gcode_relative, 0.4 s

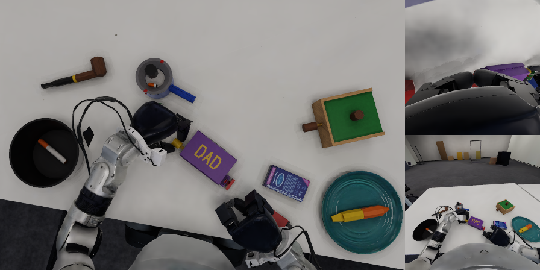R 183 -62 26, 48 44 -76, 0 87 50, 0, tips -18 77 115, -17 93 116, -53 46 56. L 278 91 15, -27 -38 -88, 82 -57 -1, 17, tips 6 72 122, 12 105 121, 51 52 62. Camera 234 20 751, 10 2 -99, 22 -98 0

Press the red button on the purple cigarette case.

T1 G91 G1 X-0.5 Y0.1 Z-0.1 A0.0 B0.2 C0.0 S0.0
T2 G91 G1 X-0.2 Y-0.4 Z-0.3 A0.0 B0.0 C0.0 S0.0
